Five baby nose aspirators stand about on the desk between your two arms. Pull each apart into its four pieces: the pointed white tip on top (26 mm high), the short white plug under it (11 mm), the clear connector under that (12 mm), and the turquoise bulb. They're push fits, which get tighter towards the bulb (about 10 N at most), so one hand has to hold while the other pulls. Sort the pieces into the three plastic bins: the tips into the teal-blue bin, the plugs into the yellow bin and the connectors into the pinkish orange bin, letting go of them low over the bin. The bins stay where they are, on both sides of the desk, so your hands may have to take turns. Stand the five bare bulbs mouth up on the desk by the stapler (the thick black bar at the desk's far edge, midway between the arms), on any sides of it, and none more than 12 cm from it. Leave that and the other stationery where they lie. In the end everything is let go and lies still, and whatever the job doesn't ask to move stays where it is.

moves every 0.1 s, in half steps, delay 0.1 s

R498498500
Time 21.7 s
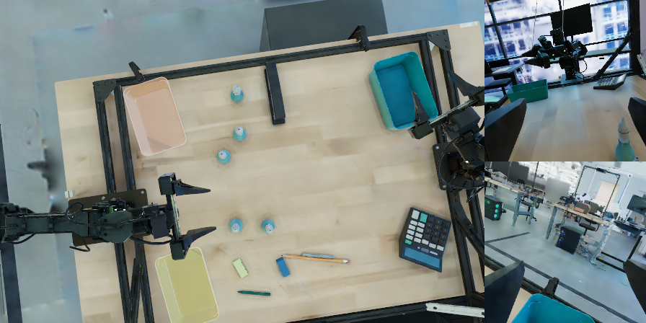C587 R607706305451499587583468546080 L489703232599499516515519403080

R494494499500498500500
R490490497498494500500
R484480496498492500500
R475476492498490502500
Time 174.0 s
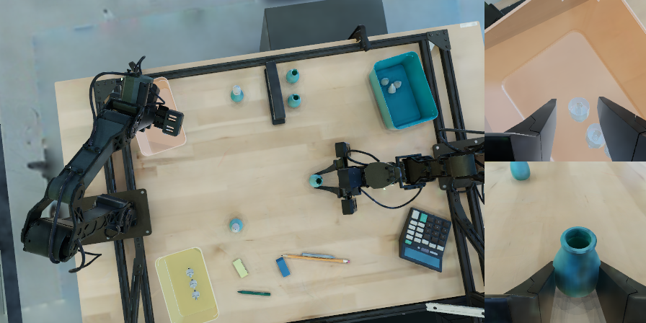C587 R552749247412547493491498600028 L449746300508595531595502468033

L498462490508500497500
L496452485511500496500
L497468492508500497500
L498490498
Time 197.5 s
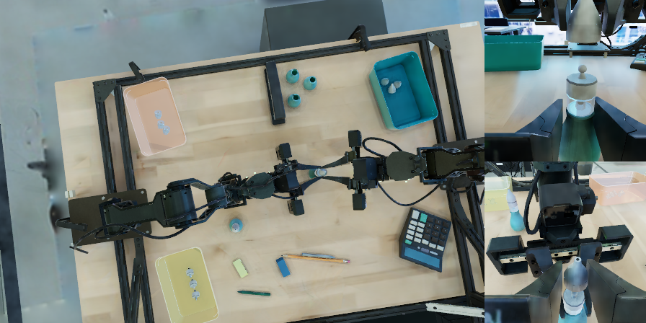C587 R551725252407537497496498600018 L557740254597514522522503402022

hold
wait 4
R503498508500502498490
R511496534501508496490
R525494566499518496490
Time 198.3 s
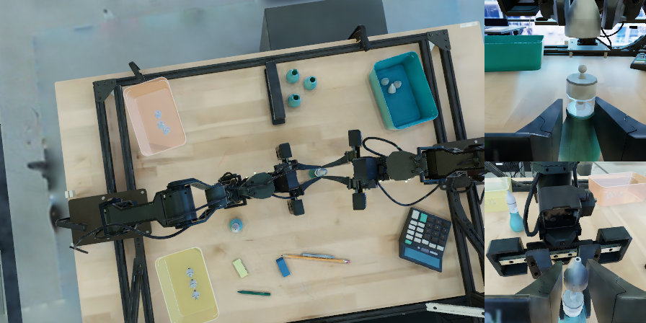C587 R551724255408538499498498600018 L557740254597514522522503402022

R543496595499530492490
R560496614499536490490
R581500623498542488490
R599502624496546487490
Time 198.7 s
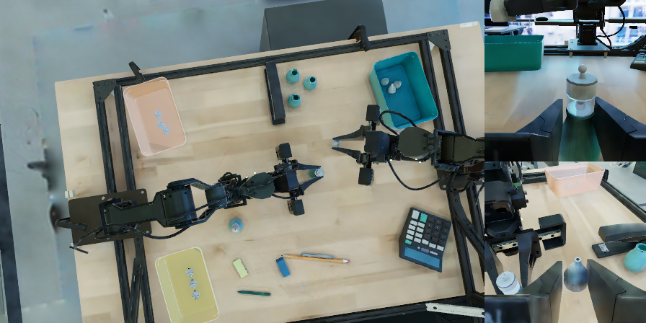C587 R562723277412544521522498598018 L557740254597514522522503402022

R612506616496550489490
R624516603496550487490
R629520586494548489490
R628524567492548489490
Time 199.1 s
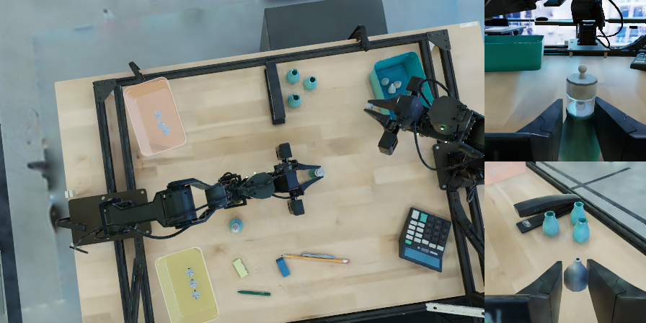C587 R585725299428551547554498584018 L557740254597514522522503402022

R618528548491544491490
R605526532493540493490
R586524521495534493490
R563520511495524495490
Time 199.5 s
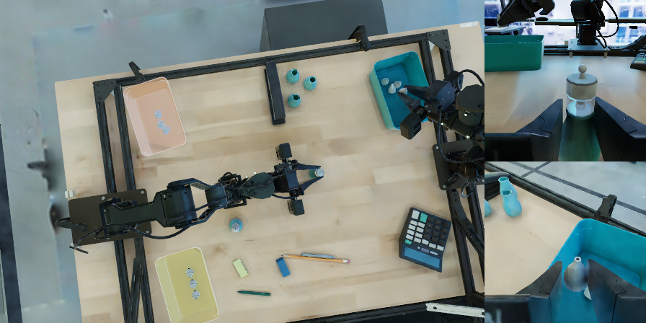C587 R605730306447558562575498566018 L557740254597514522522503402022

R538512506496514497490
R514506502
hold
hold
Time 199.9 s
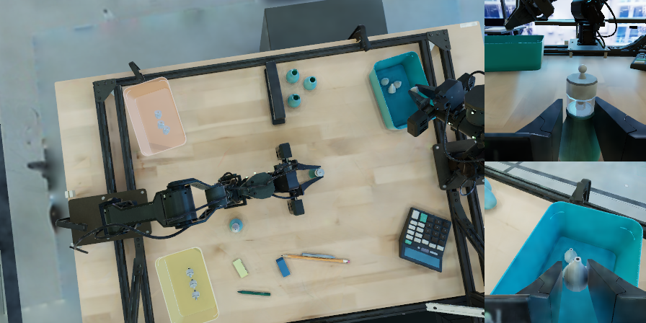C587 R609731307451559564579498561018 L557740254597514522522503402022

hold
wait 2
R498508500493500493490
R498512502486500488490
R497520504478500483490
